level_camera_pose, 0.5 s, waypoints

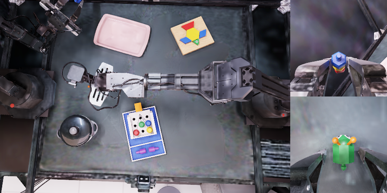R -192 686 146, -48 86 14, 28 0 96, 57. L -252 584 456, 61 -3 80, 65 59 -47, 26. Camera 708, 0 99 15, 100 0 0
R452671286452586514528500596057 L437646364561497580565559453026

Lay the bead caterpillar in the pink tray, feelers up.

R452671287452586514528500596023 L437646364561497579565559453015
